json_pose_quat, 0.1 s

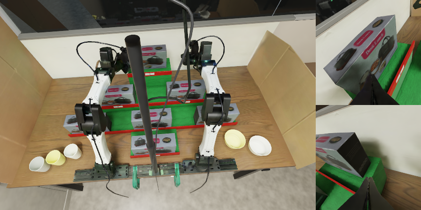R 577 -203 315, 77 52 -38, 42 -85 -32, 0. L 554 90 332, 69 -66 -31, -73 -60 -34, 0. Camera -188 -26 972, 54 -1 -84, -6 -100 -3
{"right": {"position": [0.577, -0.203, 0.315], "rotation": [0.255, -0.823, -0.102, -0.497], "gripper": 0.000}, "left": {"position": [0.554, 0.090, 0.332], "rotation": [0.116, 0.684, -0.434, 0.575], "gripper": 0.000}}

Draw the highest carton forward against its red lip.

{"right": {"position": [0.609, -0.192, 0.328], "rotation": [0.192, -0.807, -0.125, -0.545]}, "left": {"position": [0.587, 0.129, 0.342], "rotation": [0.119, 0.724, -0.353, 0.581]}}
